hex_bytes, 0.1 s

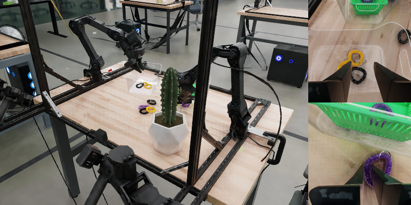R 154 683 1179, 0 82 57, 100 -1 2, 10. L -79 572 1392, 54 82 -17, -29 -1 -96, 33. Camera 695, 0 50 87, 100 0 0

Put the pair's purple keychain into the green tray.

80A7F97EF80580A800FFF800800800800800800925
